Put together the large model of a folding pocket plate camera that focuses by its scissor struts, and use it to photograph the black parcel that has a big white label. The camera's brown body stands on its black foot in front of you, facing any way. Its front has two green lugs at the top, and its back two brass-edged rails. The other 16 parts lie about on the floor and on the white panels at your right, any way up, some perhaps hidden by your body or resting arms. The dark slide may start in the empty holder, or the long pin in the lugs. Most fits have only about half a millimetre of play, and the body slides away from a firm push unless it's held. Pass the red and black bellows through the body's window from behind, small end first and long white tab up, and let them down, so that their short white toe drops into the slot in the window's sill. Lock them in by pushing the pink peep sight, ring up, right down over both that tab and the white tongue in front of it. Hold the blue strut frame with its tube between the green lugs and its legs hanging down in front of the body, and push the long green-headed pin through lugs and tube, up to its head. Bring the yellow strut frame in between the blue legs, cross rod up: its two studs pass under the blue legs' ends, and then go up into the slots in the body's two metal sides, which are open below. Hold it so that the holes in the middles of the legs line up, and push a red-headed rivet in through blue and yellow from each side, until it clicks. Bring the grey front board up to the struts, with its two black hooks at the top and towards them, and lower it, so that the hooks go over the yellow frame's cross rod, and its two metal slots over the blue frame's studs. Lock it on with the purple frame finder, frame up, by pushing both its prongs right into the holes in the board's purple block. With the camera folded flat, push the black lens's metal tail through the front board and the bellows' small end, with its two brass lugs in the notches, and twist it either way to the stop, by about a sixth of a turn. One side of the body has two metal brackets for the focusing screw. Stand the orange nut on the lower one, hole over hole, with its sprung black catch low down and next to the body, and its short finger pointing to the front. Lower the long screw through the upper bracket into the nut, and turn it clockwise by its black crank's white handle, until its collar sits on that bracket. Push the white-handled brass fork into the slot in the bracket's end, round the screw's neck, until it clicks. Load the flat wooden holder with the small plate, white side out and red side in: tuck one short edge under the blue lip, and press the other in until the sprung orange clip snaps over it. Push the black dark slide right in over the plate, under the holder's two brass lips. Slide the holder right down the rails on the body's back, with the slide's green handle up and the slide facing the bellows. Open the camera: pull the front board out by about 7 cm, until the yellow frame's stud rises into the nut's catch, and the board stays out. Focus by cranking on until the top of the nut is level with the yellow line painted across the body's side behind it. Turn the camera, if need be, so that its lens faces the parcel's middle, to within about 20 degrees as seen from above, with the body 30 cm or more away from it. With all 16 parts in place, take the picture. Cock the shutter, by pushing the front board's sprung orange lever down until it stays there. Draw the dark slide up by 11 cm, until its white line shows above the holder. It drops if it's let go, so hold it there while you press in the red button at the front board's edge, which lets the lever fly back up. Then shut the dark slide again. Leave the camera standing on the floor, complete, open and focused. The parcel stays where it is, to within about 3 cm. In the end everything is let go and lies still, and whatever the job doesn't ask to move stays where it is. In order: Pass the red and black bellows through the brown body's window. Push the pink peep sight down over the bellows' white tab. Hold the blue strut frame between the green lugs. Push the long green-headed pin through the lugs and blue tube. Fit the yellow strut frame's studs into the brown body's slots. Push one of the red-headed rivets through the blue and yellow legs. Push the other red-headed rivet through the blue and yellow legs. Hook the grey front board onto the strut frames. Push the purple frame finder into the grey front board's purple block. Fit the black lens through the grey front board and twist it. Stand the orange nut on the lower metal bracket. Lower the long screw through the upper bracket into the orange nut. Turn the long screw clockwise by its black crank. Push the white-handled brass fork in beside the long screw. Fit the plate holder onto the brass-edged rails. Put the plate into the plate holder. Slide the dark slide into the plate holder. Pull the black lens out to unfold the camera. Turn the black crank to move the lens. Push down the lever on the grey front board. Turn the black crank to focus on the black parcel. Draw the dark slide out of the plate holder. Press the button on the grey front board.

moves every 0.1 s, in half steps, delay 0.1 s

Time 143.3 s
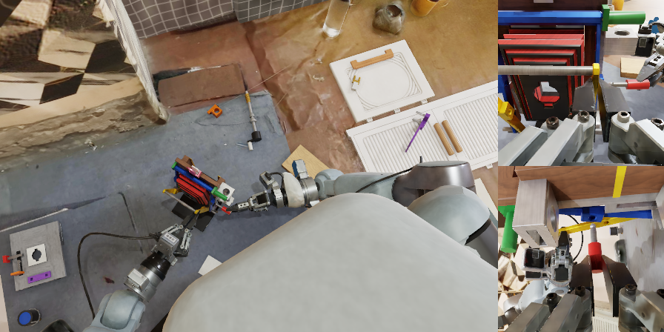C573 R482758295404498473499600495011e598686291 L465753297554526580582502443005e411671170

L512498518
L511496520
L511496520
L511498520e516516504
L508490512e512510498
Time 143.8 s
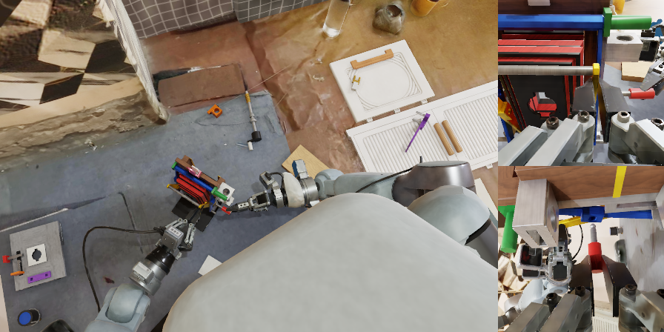C573 R482758295404498473499600495011e598686291 L468753301554526580582502443005e412673171

L501482503
L500480500
L501478503
L506482507495500502496
L509488510491500505496
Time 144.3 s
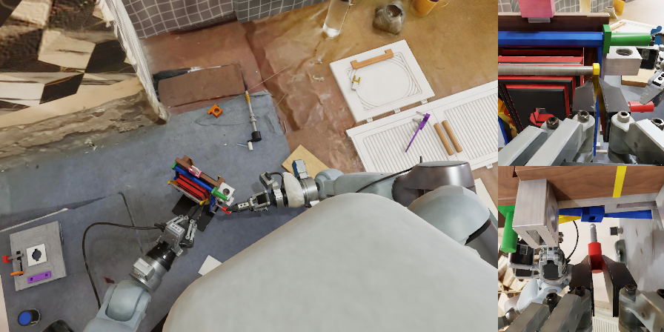C573 R482758295404498473499600495011e598686291 L468749302554528579583501444005e412673170

L510490513491502507496
L507492509496502505496
L503492503
hold
hold
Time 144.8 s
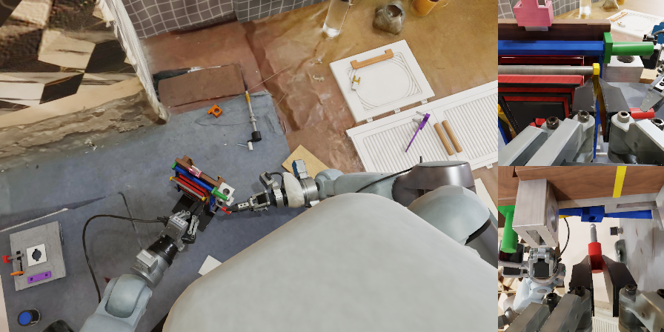C573 R482758296404498473499600496012e598686291 L469748304553533578582502443005e411672170

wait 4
R497500503
R493500506
R494500504
R496500500
R496500498
R496498498
R496498498
R496498498
R497498497
R497498497
R496500498
R496498498
R497498497
R497498497
R496498498
R495498496
R493498495
R493496495
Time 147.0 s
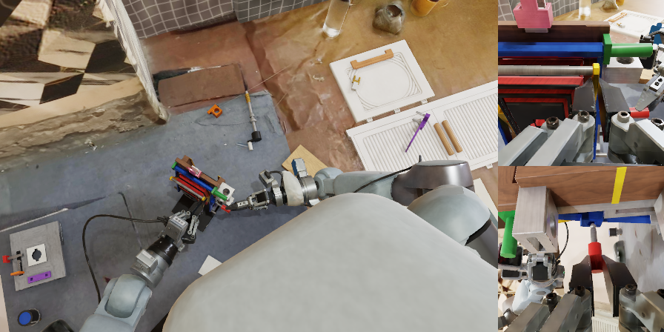C573 R482759296404498473499600496012e597687292 L469748304553533578582502443005e411672170

R495498496
R497498497
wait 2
R496500500
R493500501
R493500501
R494500504
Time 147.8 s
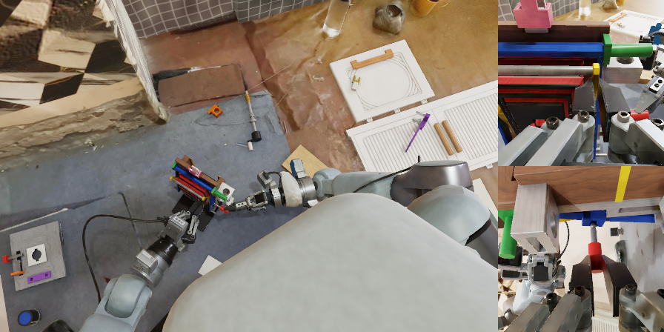C573 R481758296404497473499600496012e597687292 L469748304553533578582502443005e411672170

R493500506
R491500505
R491500505
R493500506
R496500505e493498512
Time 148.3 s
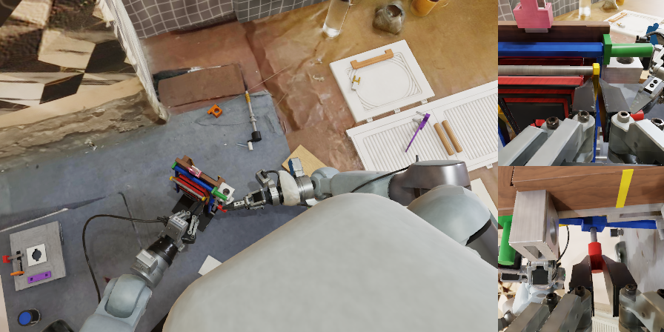C573 R479758297404498473499600496012e596687292 L469748304553533578582502443005e411672170

Re495498511
hold
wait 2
R501502503
R502504505 L500502500
R503502503
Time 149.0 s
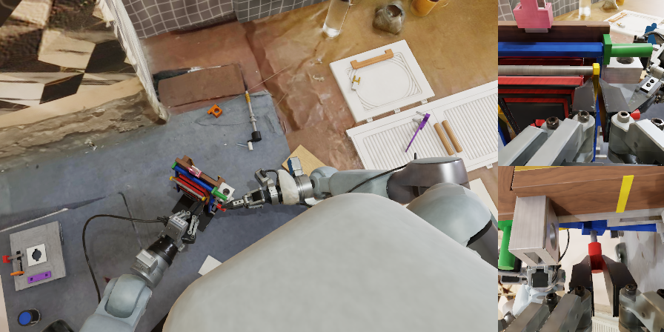C573 R479758298404498473499600496012e595687294 L469748304553533578582502443005e411672170

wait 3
R499502502 L500504500
R497502501 L500504500
R497500503
R494500504
R493500506
R493500506
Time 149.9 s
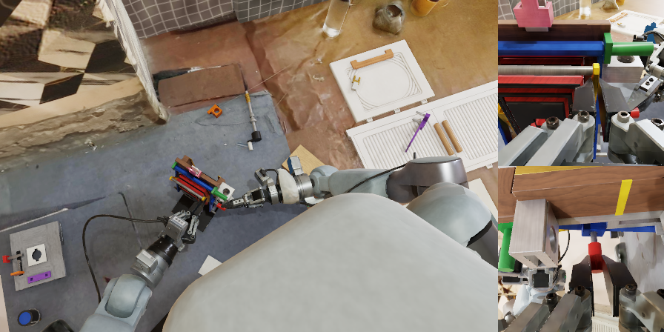C573 R479758298404497473499600495012e594687294 L469748304553533578582502443005e411672170

R494502504
R493502506
R494500504e494498510
R497500503e495496511
hold
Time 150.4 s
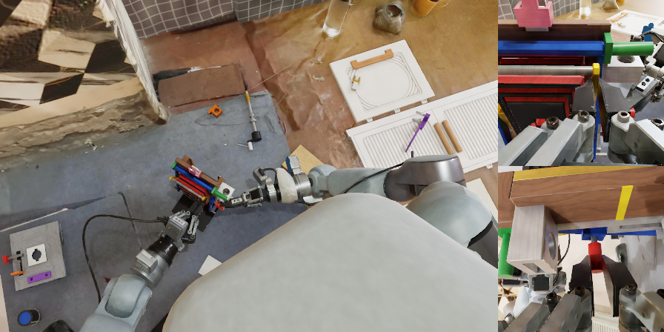C573 R478758299404497473499600495012e594687295 L469748304553533578582502443005e411672170

R497500503
R497500503
R497500503
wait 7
R494500504
R491500507
R487500510
R485500511
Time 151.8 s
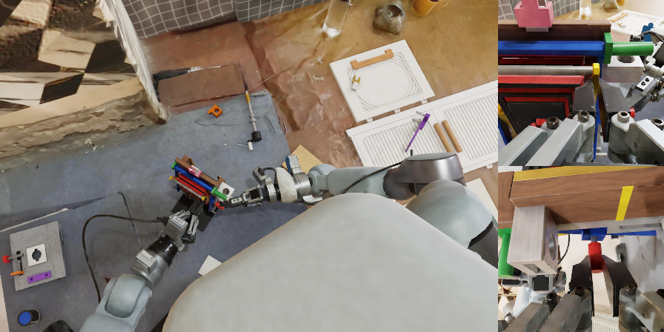C573 R477758299404497473499600495012e593687296 L469748304553533578582502443005e411672170

R491500507
R494500504
R494500504
R496500505
R497500503
R497500503
R497500503
R497500503
R497500503
R497500503
R497500503
R497500503
R497500503
R497500503
R497500503
R497500503 L500500500500500500514
R497500503 L500500500500500500507
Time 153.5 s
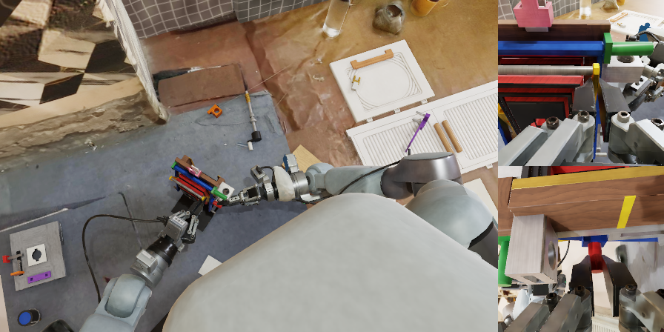C573 R476758300404497473499600495012e592687296 L469748304553533578582502443006e411672170

R497500503
L497498503
L497498503
L497500503
L483492482
L470484462
L469482449500508506514
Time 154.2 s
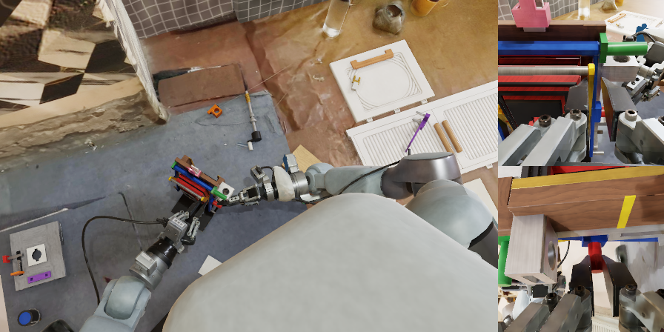C573 R476758300404497473499600495012e592687296 L467747300553533578582502443012e410669169

L480480449502516512514
L493482469505520515510
L507490483507524516500
L514492493508526516500
L513496495507528520500
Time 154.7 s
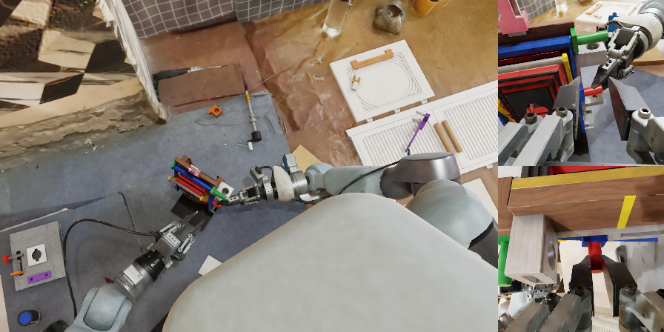C573 R476758300404498473499600495012e592687296 L468745291564538567568514428025e404662168

L515496495507528520500
L515492495507528520500
L516494493507530520500
L517494496508530518500
L516496498508528518500
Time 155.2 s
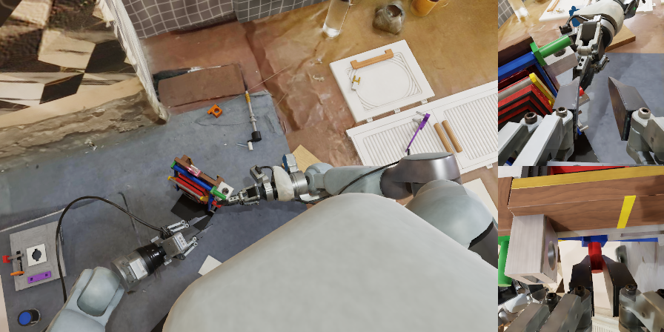C573 R476758300404498473499600495012e592687296 L473745288572548550541528413025e402662173

L519496497508526518500
L521498496508528518500
L524500495508530518500
L523504496507532520500
L521506496507532520500
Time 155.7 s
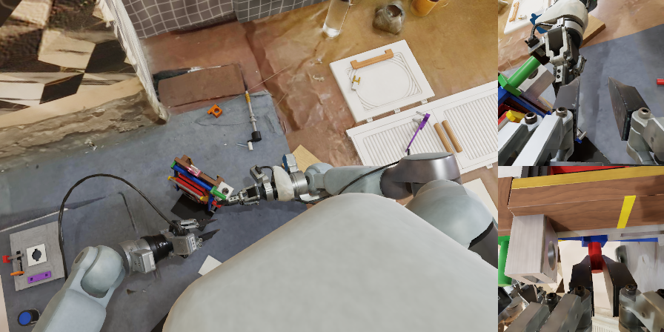C573 R476758300404498473499600495012e592687296 L478747285574559532510537408025e401664179

L523508496510530519500
L524512495508530518500
L525514493508530518500
L523512496508530518500
L525512493507530520500
